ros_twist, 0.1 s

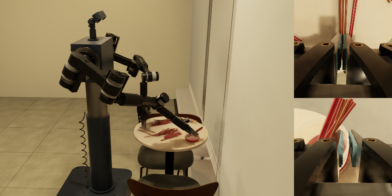R 646 -120 60, 71 29 -64, 38 -93 0, 8. L 311 6 31, 0 0 -100, -54 -84 0, 1. Camera 521 -1775 891, -10 93 -34, 99 11 0

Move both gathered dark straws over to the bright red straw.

right_twist: {linear: {x: 0.000, y: 0.000, z: 0.000}, angular: {x: 0.00, y: 0.00, z: 0.00}}
right_gripper: {position: 0.003}
left_twist: {linear: {x: -0.006, y: -0.005, z: 0.003}, angular: {x: -0.01, y: 0.00, z: -0.09}}
left_gripper: {position: 0.000}
